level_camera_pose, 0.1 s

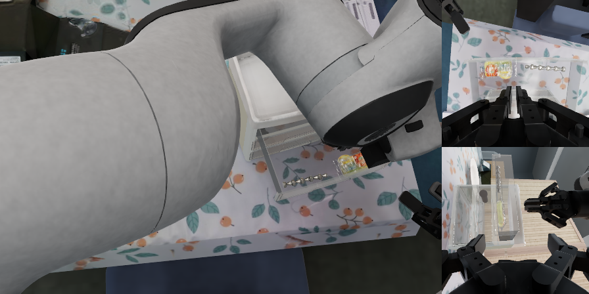R 328 693 170, -76 -14 64, 11 -99 -9, 85. L 197 629 239, 0 100 -1, -95 -1 -31, 8. Camera 858, 0 94 34, 100 0 0
R582673293424486564511401491085 L549657310500600499405499469008

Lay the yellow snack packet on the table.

L553659310500600500405500469008
